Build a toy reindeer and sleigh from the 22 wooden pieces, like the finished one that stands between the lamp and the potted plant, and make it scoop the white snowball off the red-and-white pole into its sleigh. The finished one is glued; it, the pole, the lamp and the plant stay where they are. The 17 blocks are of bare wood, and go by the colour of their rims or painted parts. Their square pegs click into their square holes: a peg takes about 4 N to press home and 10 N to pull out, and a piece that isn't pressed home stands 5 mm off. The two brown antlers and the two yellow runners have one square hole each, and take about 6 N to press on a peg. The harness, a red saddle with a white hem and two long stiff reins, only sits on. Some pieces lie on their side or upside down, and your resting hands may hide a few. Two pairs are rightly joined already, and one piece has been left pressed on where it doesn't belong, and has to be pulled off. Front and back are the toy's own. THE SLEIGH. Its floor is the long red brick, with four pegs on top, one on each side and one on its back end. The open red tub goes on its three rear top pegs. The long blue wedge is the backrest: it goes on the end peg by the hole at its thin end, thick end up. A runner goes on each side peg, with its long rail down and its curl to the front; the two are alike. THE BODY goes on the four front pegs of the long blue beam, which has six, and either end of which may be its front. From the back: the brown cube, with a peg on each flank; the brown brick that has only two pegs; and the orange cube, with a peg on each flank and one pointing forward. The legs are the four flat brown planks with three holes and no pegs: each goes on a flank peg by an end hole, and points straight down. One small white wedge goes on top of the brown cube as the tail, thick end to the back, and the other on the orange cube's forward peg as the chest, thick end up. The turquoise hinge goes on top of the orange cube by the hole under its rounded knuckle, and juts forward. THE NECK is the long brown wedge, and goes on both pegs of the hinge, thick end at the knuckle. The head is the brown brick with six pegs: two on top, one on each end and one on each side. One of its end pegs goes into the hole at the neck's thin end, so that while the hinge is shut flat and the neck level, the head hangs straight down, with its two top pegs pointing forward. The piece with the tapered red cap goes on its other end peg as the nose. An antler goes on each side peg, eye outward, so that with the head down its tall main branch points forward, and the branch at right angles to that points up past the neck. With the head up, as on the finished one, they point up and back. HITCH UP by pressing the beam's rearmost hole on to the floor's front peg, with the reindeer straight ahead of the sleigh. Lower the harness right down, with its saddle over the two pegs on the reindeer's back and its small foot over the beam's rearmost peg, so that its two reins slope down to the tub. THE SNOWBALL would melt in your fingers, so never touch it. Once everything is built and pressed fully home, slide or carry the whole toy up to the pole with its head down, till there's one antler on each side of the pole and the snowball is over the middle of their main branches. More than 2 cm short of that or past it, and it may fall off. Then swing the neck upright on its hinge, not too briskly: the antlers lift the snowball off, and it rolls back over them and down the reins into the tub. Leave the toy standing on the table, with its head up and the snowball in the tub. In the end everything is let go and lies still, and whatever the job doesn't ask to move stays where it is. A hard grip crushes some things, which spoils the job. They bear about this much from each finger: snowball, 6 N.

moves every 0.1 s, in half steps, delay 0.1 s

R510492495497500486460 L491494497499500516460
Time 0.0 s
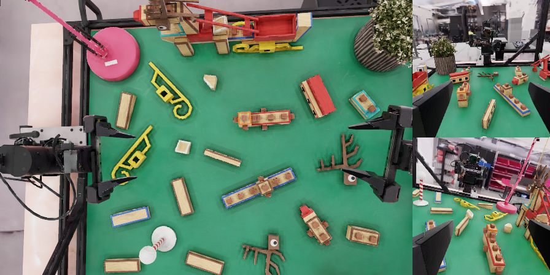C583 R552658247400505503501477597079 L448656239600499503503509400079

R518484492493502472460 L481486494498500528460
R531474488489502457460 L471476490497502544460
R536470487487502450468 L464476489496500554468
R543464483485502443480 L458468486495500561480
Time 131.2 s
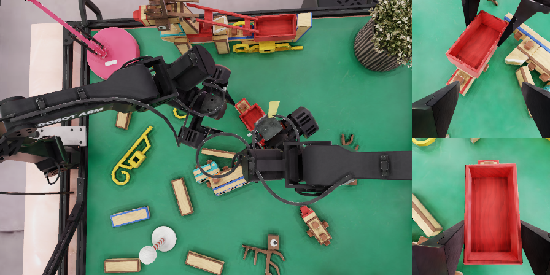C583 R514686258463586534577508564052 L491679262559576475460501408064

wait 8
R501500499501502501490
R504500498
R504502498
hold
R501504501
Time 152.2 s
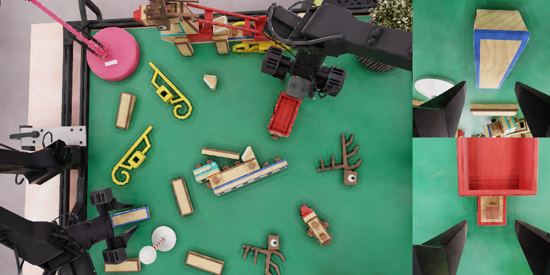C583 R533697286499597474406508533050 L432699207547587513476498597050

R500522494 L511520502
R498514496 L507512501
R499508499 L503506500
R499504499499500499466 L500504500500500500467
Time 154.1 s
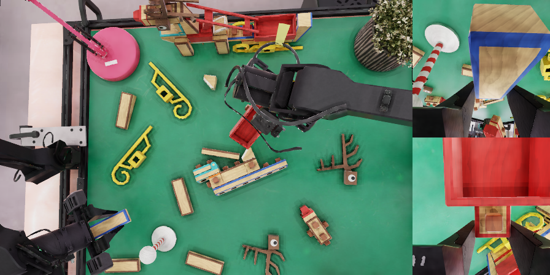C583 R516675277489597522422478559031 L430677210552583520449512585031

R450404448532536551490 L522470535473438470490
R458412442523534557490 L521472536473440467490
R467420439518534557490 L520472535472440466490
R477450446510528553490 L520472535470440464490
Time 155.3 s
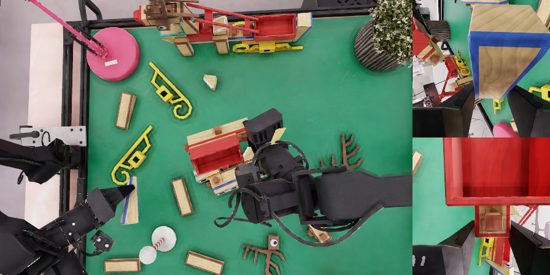C583 R504658257451567556481430569031 L442664227567557548452582470031

L544480532464454453490
L562482542467458453490
L577484550469460454490
L580484549480472465490
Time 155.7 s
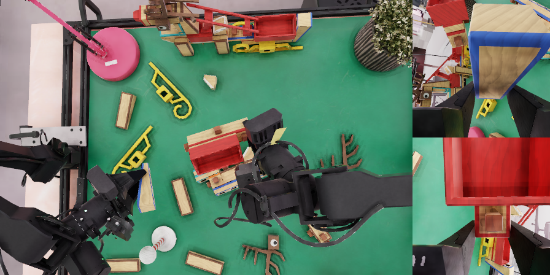C583 R504658257451567556481430569031 L453661233567548557493580441031

L574484547491484478490
L558484540501494487490
L547484535504500493490
L525492517
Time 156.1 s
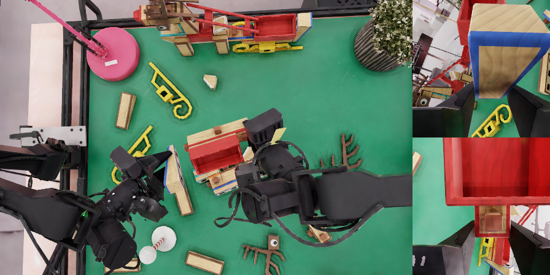C583 R504658257451567556481430569031 L469658243568540561512577437031

L507498507
hold
hold
hold
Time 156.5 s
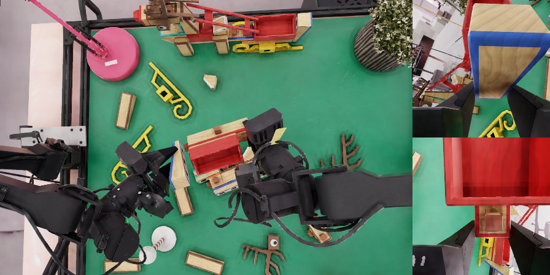C583 R504658257451567556482430569031 L470658243569540561511577437031

L502502504
L500504506500500497490
L500502506
hold
L501500501
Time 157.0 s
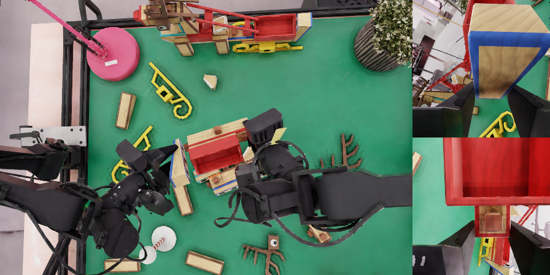C583 R504658257451567556482430569031 L470658244569539561513577437031

hold
hold
L503500503
L506500503
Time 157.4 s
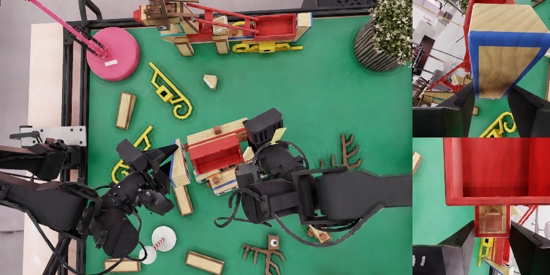C583 R504658257451567556482430569031 L470658244569539561513577437031

L506500503
L507500501
L507500501
L507498501
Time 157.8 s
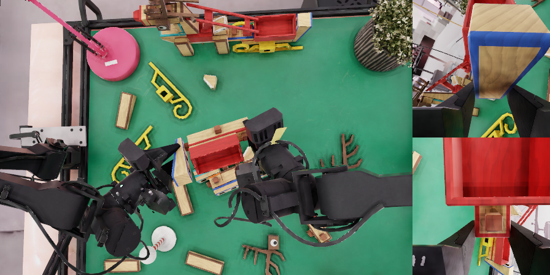C583 R504658257451567556482429568031 L471658245569539561513577437031

L507500501
L509500503
L509502503501502499490
L509500503
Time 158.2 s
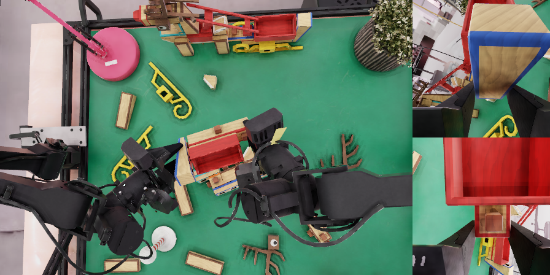C583 R504658257452567556482429568031 L473658245569539561513577437031

L509502503
L510500504
L510500504500500497490
L507502504
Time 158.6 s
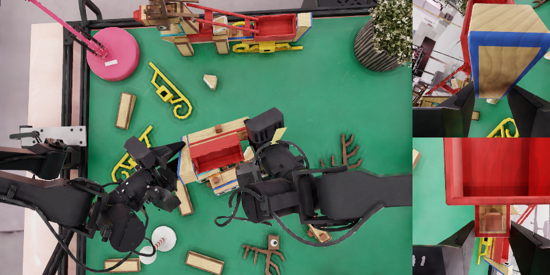C583 R505658258452567557481429568031 L474659246569538561513577438031

L500500500
L500500500
hold
hold
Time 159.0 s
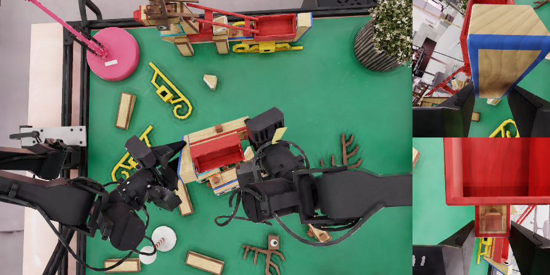C583 R505658258452567557481429568031 L474659246570537561513577438031

L499498499499498501490
L497496494
L498496496
L498498496499500501490
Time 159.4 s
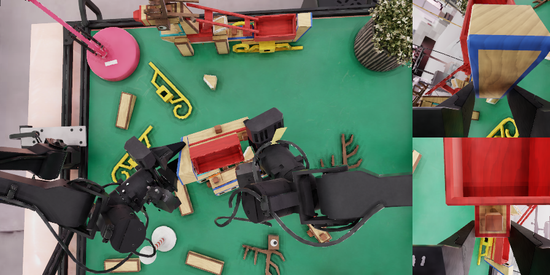C583 R504658257452567556481429568031 L474659246569538561513577438031

L498498496
L498498496
hold
hold
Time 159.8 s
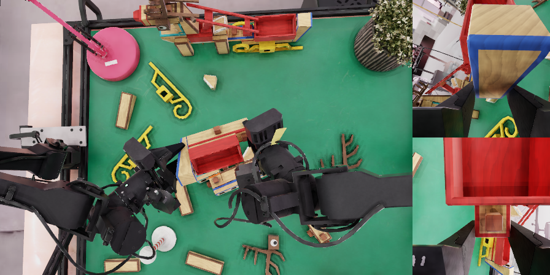C583 R504658257451567556482430569031 L474658245569539561512577437031

hold
L500498500499498501490
L500496500
L499498499
hold
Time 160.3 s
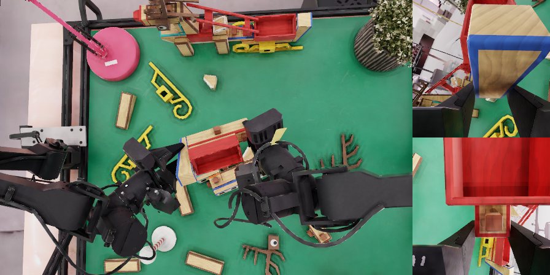C583 R504658257451567556482430569031 L473658245568540561512577437031

hold
hold
hold
hold
R500500500500500500514
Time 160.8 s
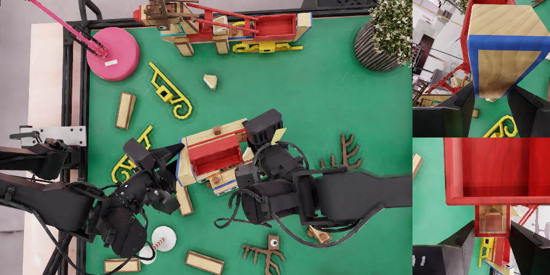C583 R504658257451567555482430569031 L473658245568540561512577437031

R500500500500500500514
R501500501500500500511
hold
hold
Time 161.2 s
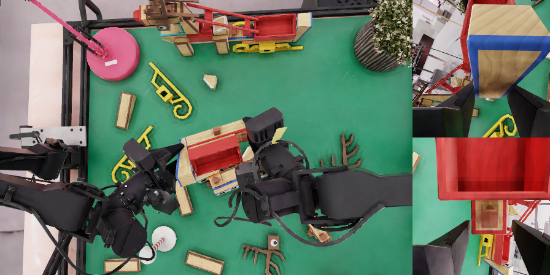C583 R504658257451567556482429569043 L473658245568540561512577437031

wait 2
R512482481
R526462464
R525432452488512513524
R521414454480524525524
R511426461467536538514 L486488492
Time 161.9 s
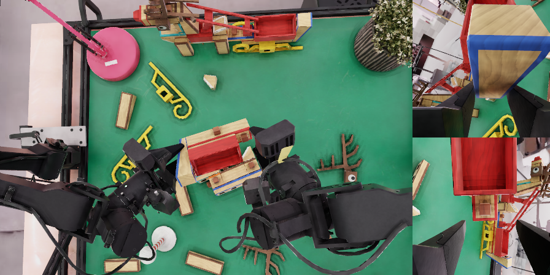C583 R508648250451567555489432572059 L473658245568540561512577437031

R506446470463542542500 L473478485
R498468476461546545500 L487484491
R495476479459546547500 L507498501
R491484483461546548500 L522510512503502500490
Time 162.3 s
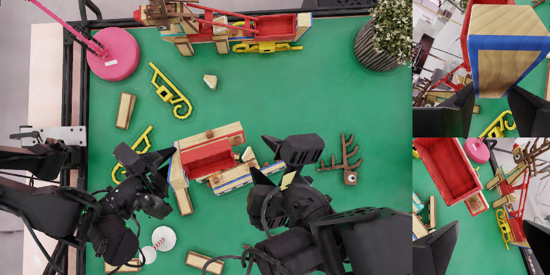C583 R509638244447566554529454584067 L471655243568540562512576437031

R491490486462546547500 L526516513
R488494486461546545500 L516512509
R487494488459546547500 L506506503
R485498489461546548500
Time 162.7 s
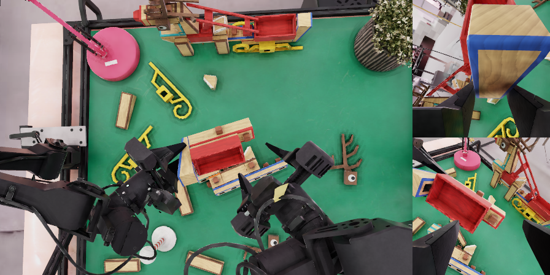C583 R507636242444563555565492575067 L474657245569539561511577438031

R485500489461548548500
R484502491461548545500
R484504491461548545500
R483504492462546547500
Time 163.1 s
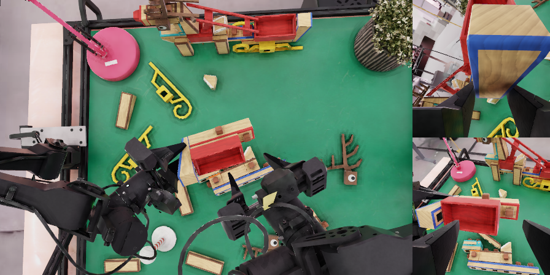C583 R504636240443559557582533547067 L474657245569539561511577438031

R481504491461546548500
R483506492461546548500
R483504492461548548500
R481506494462548547500
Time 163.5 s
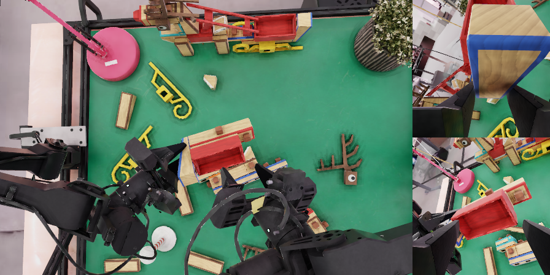C583 R501638238444557561574566507067 L474658245569539561511577438031

R481506494462546547500
R483508498462546547500
R481510496462546547500
R480512501466542542500
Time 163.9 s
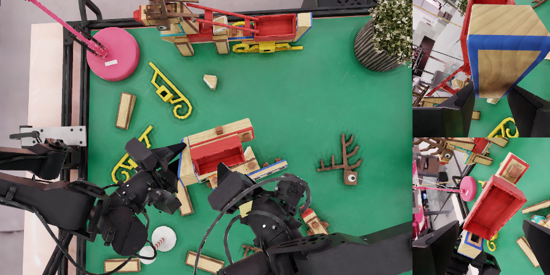C583 R498640237447555564546583467067 L474658245569539561511577438031

R482512502470536538500
R482516508480528528500
R481518515482522522500
R488512510490512510500
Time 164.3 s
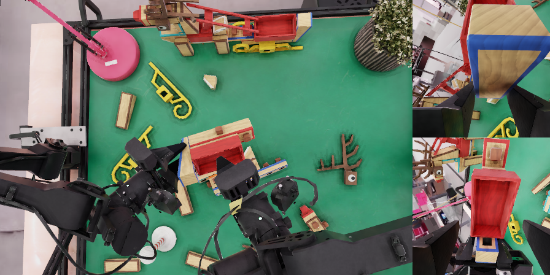C583 R495643237450555567515582444067 L474658245569539561511577438031

R496504504497504503500
hold
hold
hold
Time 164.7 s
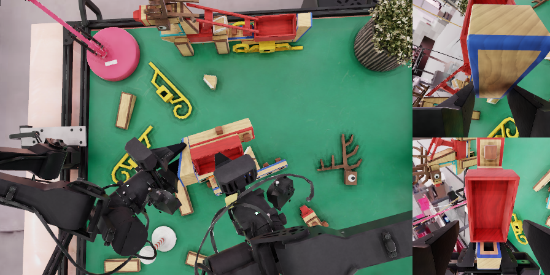C583 R493644238450555567511581442067 L474658245569539561511577438031

hold
R493510510500498506500
R485520522500498508500
R481524526
R480522525
